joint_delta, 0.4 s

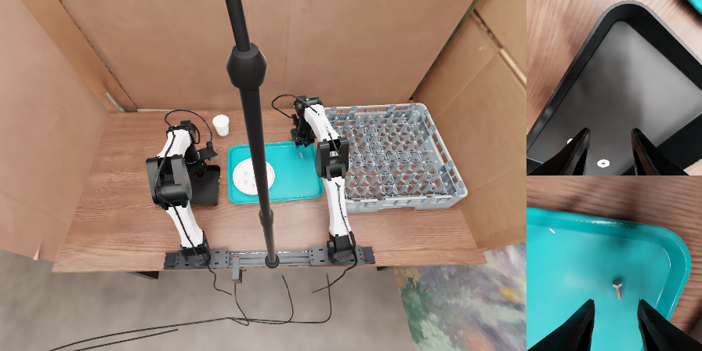R joints 11 144 135 -84 -1 0, 477 -160 65, -1 1 -100, 19 -98 -1, 33. L joints 5 110 83 -65 0 59, 344 288 79, -4 -1 -100, -80 -60 4, 31. Camera -187 10 989, 49 0 -87, -2 -100 -2

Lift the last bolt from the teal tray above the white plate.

R502498459531508497501 L607508530494497662501
